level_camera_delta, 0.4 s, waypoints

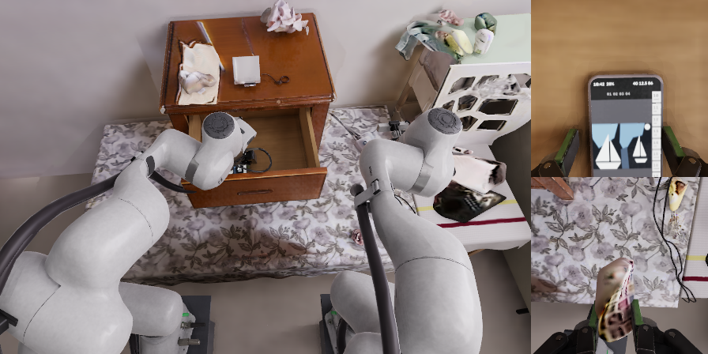R 345 844 465, -2 99 17, 99 0 14, 36. L -114 890 534, -2 96 27, 100 0 8, 90. Camera 1187, -1 87 48, 100 1 0

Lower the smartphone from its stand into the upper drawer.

R499498500500500500465 L500497498500500500501
